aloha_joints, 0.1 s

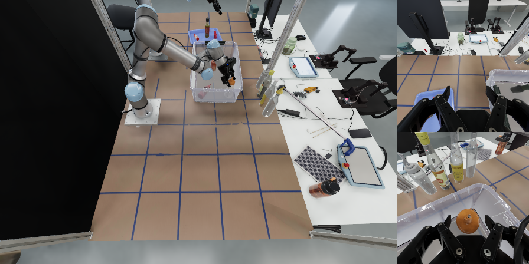R joints 100 -65 104 -160 -112 34, 678 -217 144, 53 -30 -79, -49 -87 0, 87. L joints -67 -87 -111 -35 76 18, 617 422 334, 64 1 -76, 1 -100 0, 88. Camera 436 -1116 995, -1 49 -87, 100 0 -1
[-1.162, -1.512, -1.943, -0.612, 1.321, 0.311, 1.00, 1.752, -1.135, 1.820, -2.788, -1.963, 0.590, 1.00]

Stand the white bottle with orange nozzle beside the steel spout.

[-1.162, -1.512, -1.943, -0.612, 1.321, 0.311, 1.00, 1.752, -1.135, 1.820, -2.788, -1.963, 0.590, 0.53]
